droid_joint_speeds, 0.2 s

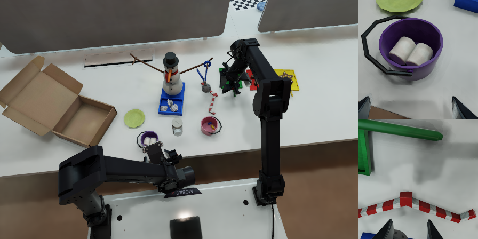R joints 1 136 127 -79 -19 85, 469 -241 61, -1 32 -95, -100 -9 -2, 34. L joints -79 101 51 -47 -57 -99, 191 84 46, 79 23 -57, 28 -96 0, 76. Camera -101 5 824, 49 -3 -87, -11 -99 -2

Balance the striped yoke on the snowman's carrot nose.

[-0.03, 0.25, 0.42, -0.22, -0.05, 0.09, 0.62, 0.00, 0.00, 0.00, 0.00, 0.00, 0.00, 0.14]
